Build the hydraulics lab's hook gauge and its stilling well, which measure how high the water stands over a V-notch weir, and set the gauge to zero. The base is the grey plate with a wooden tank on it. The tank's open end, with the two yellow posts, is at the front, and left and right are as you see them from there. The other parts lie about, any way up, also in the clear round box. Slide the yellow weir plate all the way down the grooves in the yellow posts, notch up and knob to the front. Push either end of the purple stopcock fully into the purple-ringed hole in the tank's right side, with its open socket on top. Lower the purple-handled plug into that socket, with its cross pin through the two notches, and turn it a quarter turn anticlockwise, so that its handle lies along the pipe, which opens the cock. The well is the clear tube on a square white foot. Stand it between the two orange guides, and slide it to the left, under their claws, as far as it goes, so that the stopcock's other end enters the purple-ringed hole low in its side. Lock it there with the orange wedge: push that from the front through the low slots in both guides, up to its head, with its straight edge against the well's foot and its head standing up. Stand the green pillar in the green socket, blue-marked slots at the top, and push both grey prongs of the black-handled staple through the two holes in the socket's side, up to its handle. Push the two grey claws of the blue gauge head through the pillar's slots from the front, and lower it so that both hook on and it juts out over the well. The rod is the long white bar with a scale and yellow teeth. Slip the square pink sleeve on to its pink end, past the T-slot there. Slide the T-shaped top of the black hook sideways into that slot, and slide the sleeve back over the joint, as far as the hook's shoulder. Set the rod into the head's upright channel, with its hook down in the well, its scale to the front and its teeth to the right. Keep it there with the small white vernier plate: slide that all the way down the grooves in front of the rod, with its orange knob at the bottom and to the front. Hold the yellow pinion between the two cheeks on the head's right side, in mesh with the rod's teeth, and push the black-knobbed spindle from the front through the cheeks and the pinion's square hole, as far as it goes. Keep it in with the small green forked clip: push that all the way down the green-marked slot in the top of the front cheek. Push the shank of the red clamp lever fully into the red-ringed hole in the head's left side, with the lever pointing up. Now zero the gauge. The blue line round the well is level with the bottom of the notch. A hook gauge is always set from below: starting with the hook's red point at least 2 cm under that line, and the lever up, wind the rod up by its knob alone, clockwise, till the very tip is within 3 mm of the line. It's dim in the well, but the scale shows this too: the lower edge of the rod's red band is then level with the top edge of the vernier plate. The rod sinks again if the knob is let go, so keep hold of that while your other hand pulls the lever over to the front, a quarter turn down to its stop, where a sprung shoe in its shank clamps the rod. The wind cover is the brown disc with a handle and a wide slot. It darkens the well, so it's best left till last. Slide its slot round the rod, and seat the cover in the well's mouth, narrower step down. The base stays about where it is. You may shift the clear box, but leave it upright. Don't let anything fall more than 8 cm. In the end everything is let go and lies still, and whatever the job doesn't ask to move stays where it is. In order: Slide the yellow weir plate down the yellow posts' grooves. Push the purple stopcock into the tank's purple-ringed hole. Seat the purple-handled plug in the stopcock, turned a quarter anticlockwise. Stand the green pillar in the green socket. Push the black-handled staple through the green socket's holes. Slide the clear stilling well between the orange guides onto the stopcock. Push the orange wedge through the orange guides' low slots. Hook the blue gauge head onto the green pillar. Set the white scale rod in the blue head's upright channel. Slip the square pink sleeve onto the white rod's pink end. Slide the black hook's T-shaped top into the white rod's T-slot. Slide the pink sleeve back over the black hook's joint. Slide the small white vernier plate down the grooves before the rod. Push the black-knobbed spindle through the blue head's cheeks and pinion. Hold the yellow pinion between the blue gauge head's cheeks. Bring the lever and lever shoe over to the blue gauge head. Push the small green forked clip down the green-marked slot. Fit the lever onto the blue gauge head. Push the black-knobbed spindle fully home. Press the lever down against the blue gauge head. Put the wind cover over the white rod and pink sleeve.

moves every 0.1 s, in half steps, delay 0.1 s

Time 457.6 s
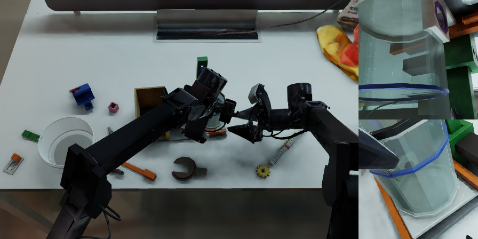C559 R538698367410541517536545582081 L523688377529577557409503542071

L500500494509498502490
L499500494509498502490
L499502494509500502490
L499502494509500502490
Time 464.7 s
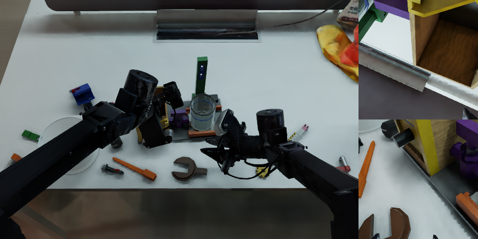C559 R515693344415547524540527588035 L485668367524569568410543488088

R451504463520508489500 L462482489495478479500
R452504465520508491500 L462484489495478479500
R452506467521508493500 L464484488495478479500
R452510467521508493500 L464484487494478477500
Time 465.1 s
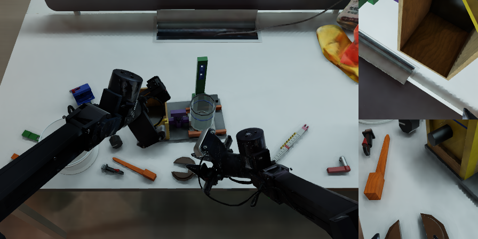C559 R505695334419550530542516589035 L477665366522568570419552475088

R453512469519508493500 L466484486492478477500
R455514468517508494500 L461484483492476475500
R455516468515508494500 L456484480493472473500
R468512481512508497500 L467488486495478481500
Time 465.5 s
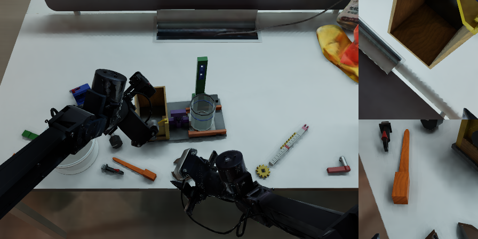C559 R496699325422552534543506590035 L470662363521568570431561462088

R488504501508508500500 L467488486495478479500
R502496514506508500500 L460488479493474473500
R501494512504506501500 L452486475492470469500
R502496510 L452484475494468467500
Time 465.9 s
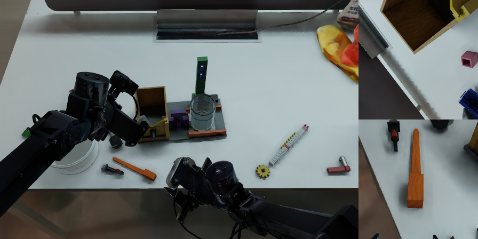C559 R493701322423551537544502590035 L462660361520567572447569450088

R502494510 L454490473492468467500
R502494510 L456490472492468467500
R500496508 L458490472494468467500
R500496506 L460492471494468467500
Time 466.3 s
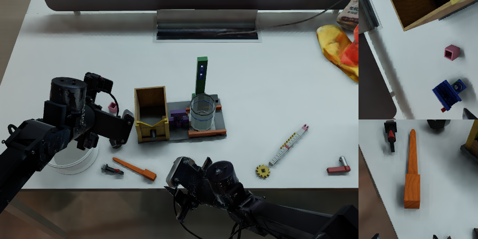C559 R493701323423551538546502589035 L453658356518566573472575440088

R500498502 L460494471494468467500
L461494469494468467500
L463496468494468467500
L463496468496468466500
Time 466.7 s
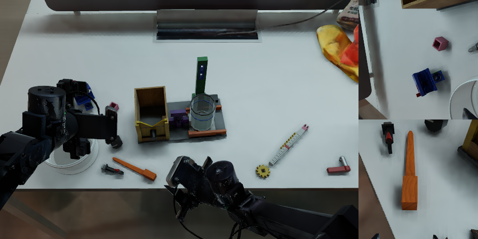C559 R493700324423551539546501589035 L445657351515565575499576435088

L465498468496468466500
L467500467496470466500
L469500469496470466500
L469502469496470466500
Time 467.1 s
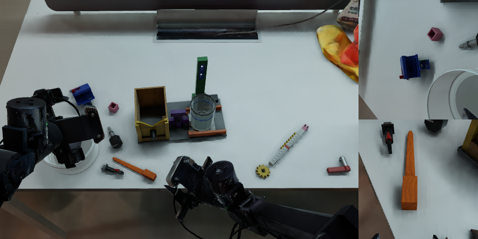C559 R493700324423551539546501589035 L438656345512563576527572436088

L471502466497468464500
L471504466497468464500
L473504468497470466500
L475506467497470466500
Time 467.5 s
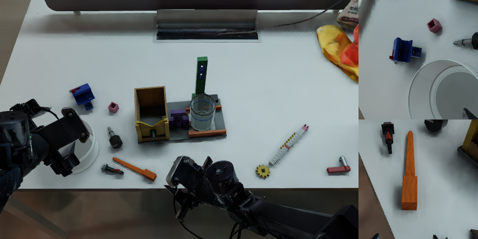C559 R493700324423551539546501589035 L431657339510562578553563443088

L477506467497470466500
L477508467497470464500
L480510468497470464500
L481510468497470466500
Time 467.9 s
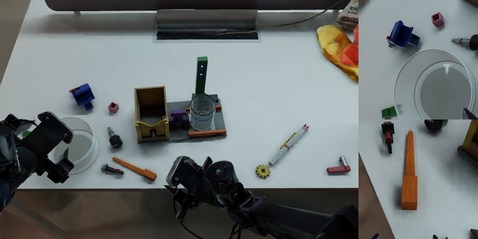C559 R493700324423551539546501589035 L426658333507561579574550455088

L481510468499470465500
L481512468499470465500
L482514470499470463500
L484514471499470465500
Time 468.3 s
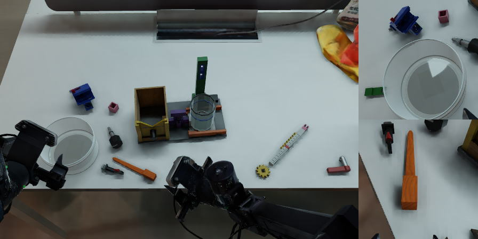C559 R493700324423551539546501589035 L422660327504559581590533471088

L491508482500482477500
L494508483501484479500
L494510483500484477500
L494510483500482477500
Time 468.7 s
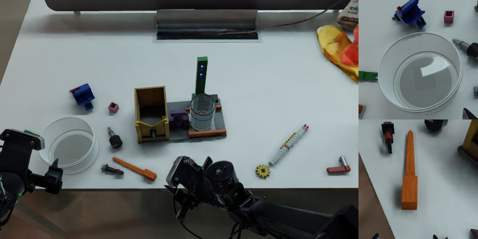C559 R493700324423551539546501589035 L420661323502558581597519484088

L497506488500488484500
L498506490498490486500
L495508489500488485500
L495510487500486484500
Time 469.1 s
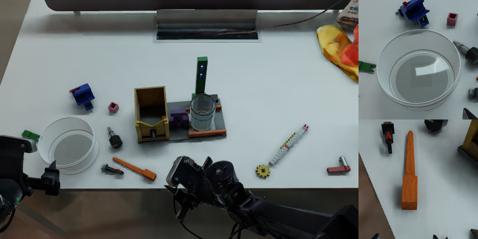C559 R493700324423551539546501589035 L419662321500557582599510493088

L495508487500486484500
L498506490501490487500
L500506494500496492500
hold
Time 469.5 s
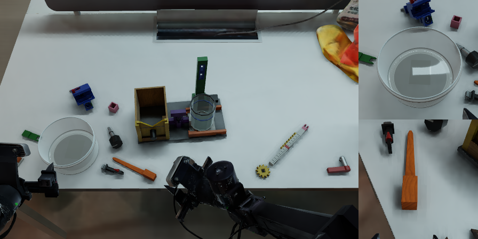C559 R493700324423551539546501589035 L418663318499556583600503500088

hold
hold
hold
R476514512
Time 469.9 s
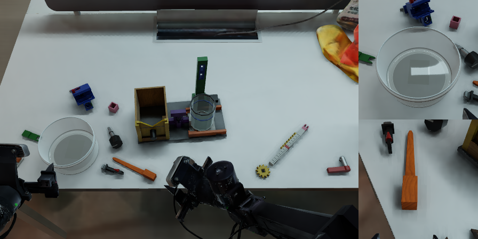C559 R493700324423551539546501589035 L418663318499556583600501500088

R458526523502498500500
R456530523
R464522521
R468516519
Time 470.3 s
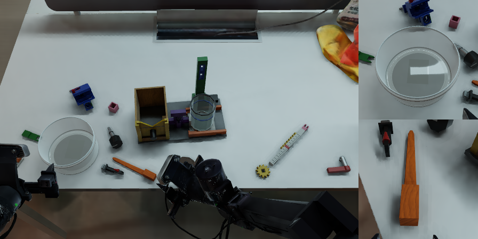C559 R487705327423551539546501589035 L418664318499556583600501500088

R473514515
R484508510
R486508510
R486508510
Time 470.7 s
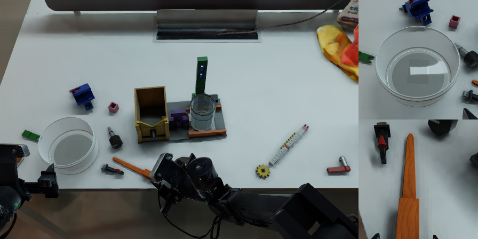C559 R483707329423551539545500589035 L418664318499556583600501500088

R485510508
R487508505
R485506508
R485506508
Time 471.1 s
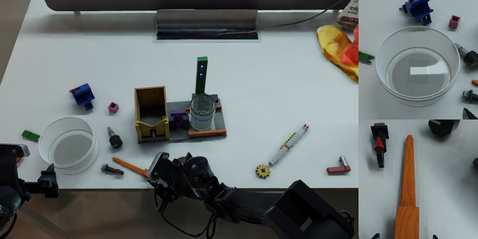C559 R481709330423551539546500589035 L418664318499556583600501500088

R489506507
R495504503
R497502503
R497500503500500502465
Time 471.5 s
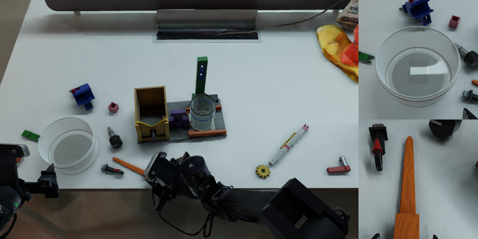C559 R479710331423551539546500589035 L418664318499556583600501500088

R499502502500500502465
R498502500500500500479
R500502500500500500484
R500502500500500500484
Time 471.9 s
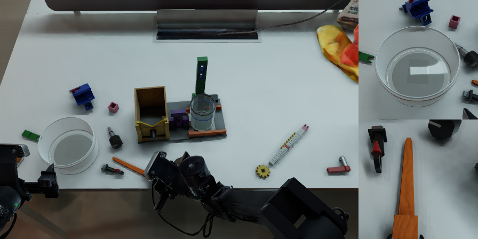C559 R479709331423550539546500589017 L418664318499556583600501500088

R500502500500500500484
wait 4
R505480497 L515498517497498488500
R509460494 L530498536497498474500
R515434492500508500490 L539492548498496468500
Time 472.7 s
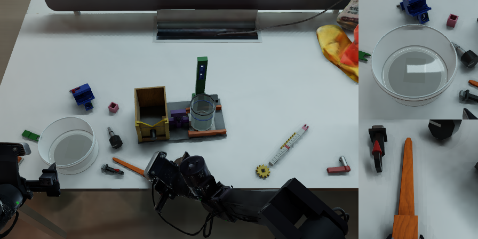C559 R479708331423551539546501589017 L420665320502559581600496500088

R519420493500514502490 L541488549500496467500
R519434493500514500490 L537486542501496471500
R536448489498520500490 L541490539499496471500
R554456484498528499490 L548492542498496469500
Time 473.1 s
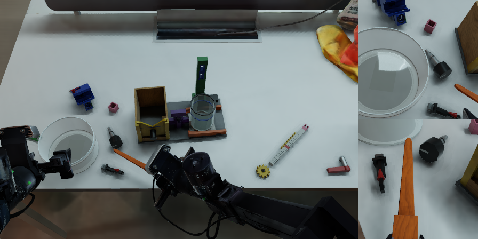C559 R482696330426550545552500585017 L427666328512561579597477503088

R552456485498528500490 L545494538497496472500
R557466488500530500490 L549494539497496470500
R568480483498534500490 L558496543494496467500
R557488488498528500490 L550496535495496472500
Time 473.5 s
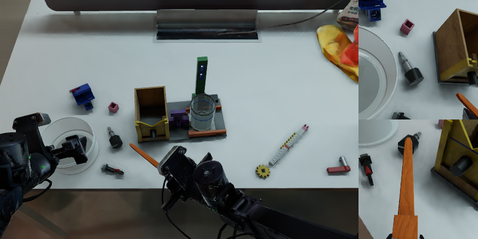C559 R492689326435550557566501575017 L436667334522562576592460506088

R553492491500528500490 L553498532495496472500
R559498487500530500490 L562500534493496471500
R557500488500528500490 L557502531494496475500
R556502492500528502490 L559502528492494475500
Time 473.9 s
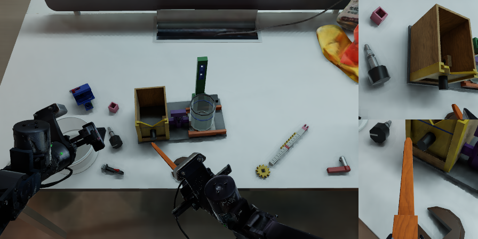C559 R503688323446551567578501563017 L447670340531563572583446511088

R558506492500530502490 L565504527491494473500
R556506492500528500490 L560506526491494473500
R556510494500528500490 L562506524489494474500
R559516495500530500490 L569508522487494474500
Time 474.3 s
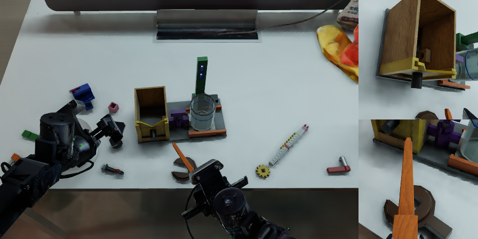C559 R513690321458551575587501549017 L459673344539563567574435519088

R558518493500530500490 L570510517488496476500
R557522498500530502490 L569512513488496476500
R558526502500530502490 L573512510485496475500
R559530504502530501490 L577514509485496475500
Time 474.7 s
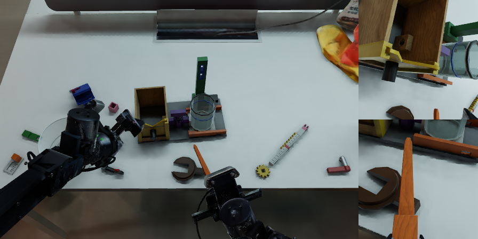C559 R523695319471552580594501533017 L472678346546564561564428528088

R550532512502528501490 L575516504484494477500
R542538520502526501490 L575518502484494477500
R535536524502522501490 L570518501484494479500
R525522516505516503490 L548508502490494484500
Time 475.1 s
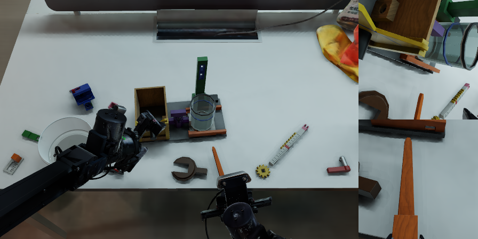C559 R531703321484553583598500518017 L486683345553565554553425538088

R511508520505510503490 L541504500493496487500
R504502524504508501490 L539504500493498489500
R504500524502506501490 L539508498493498489500
R503498522502506501490 L532504498496498491500
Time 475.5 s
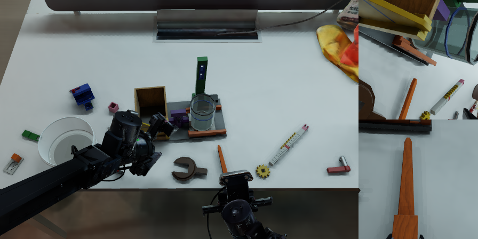C559 R533706324489553584599501513017 L493687344556565551547424545088

R502500518 L527500499496498493500
R499500513 L523498500499498494500
R500496515 L515494502
R498494517 L507492502
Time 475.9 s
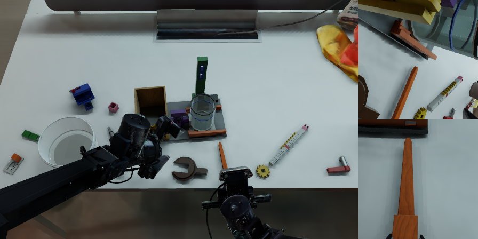C559 R533707327490553584599501511017 L498688344558565549544424548088

R499494519 L501492506
R501496518 L501492506
R500496515 L501492504
R501494510 L501492504
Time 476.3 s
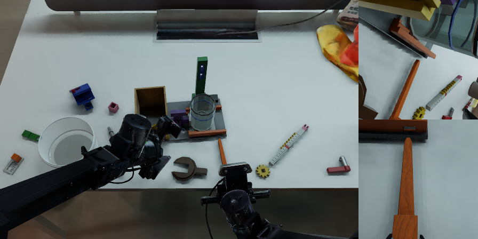C559 R533707329490553584599502510017 L498688343559565549544424548088

R500494506 L501494504
R501496504 L501494504
R500496502 L500494502
R502496501
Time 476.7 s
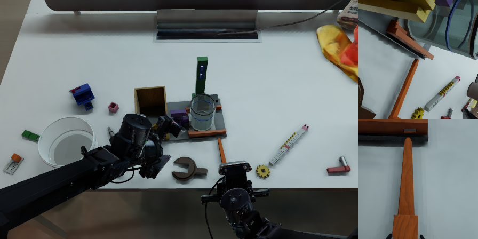C559 R533707330490553584599502511017 L498688344559564549543424548088

R500496502
R500496502
R502496501
hold
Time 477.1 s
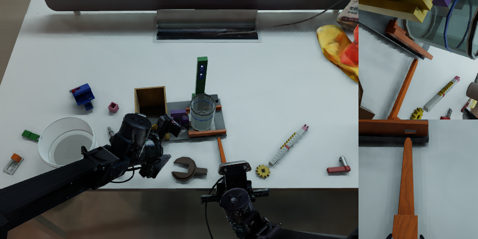C559 R533706330490552585599502511017 L498687344558564550543424548088

hold
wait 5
R499500504502500500490
R500498506
R500498506
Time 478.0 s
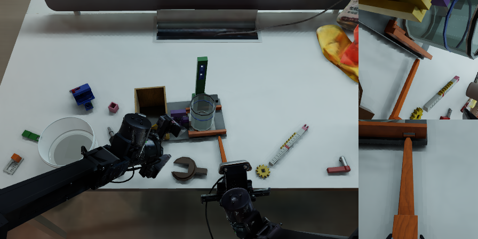C559 R533706331490551585599501511017 L498687344559564550543423548088

hold
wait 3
R498502499
R497502495
R498502499
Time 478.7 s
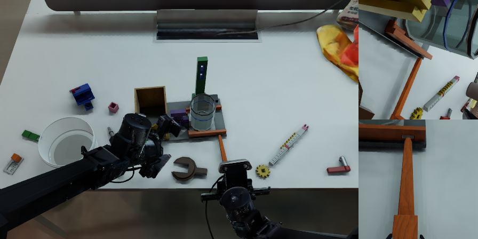C559 R533706331490551585599501510017 L498687344559564550543423548088

R499502502
R500502506
R498500509
R500502506
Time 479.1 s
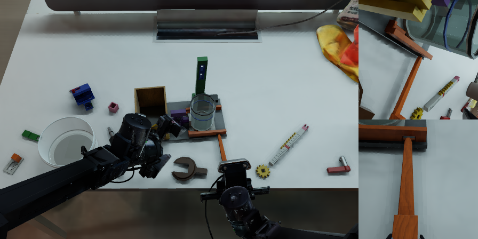C559 R533706332491551586599501510017 L498687344559564550543424548088

hold
R498504500
R498506499
R498506499
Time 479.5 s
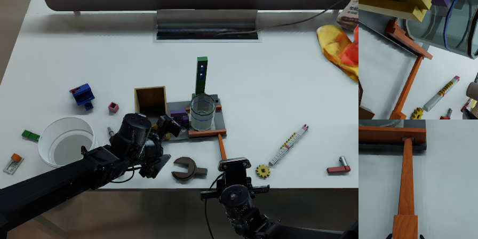C559 R533706332491551586599501510017 L498687344559564550543424548088

R498506499
R500506498
R500504498
R498504500
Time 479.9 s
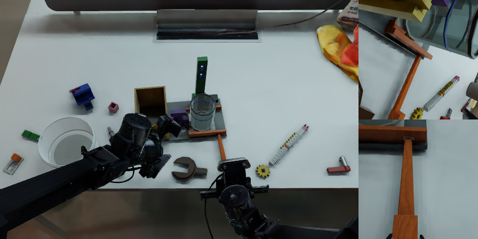C559 R533707333491551586599501510017 L498687344559564550543424548088

R499504504
R498502509
R498500509
R498502509
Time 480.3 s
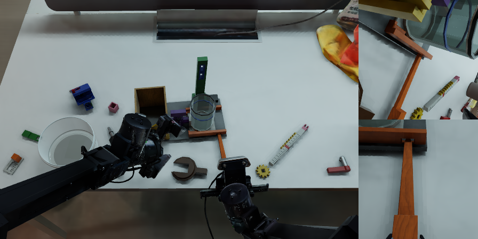C559 R533707334491551586599501510017 L498687344559564550543424548088

R498502509
R497502505
hold
hold
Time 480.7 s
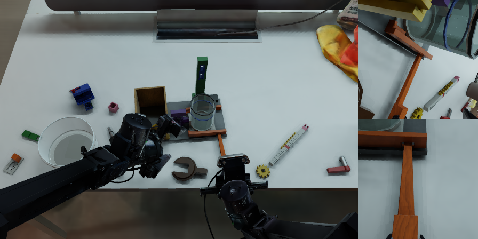C559 R533707335491551586599501510017 L498687344559564550543424548088

hold
R497502513
R496500526
R496500534
R496500534
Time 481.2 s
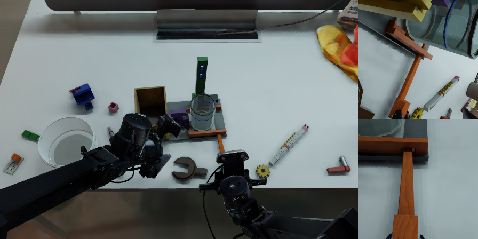C559 R532707339491551586599501510017 L498687344559564550543424548088

R496500534
R496502534
R497500536
R495500536
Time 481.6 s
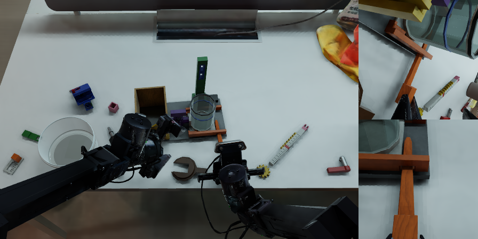C559 R531707345491551585599501510017 L498687344559564550543424548088

R494500533
R495500528
R497500521
R498500517
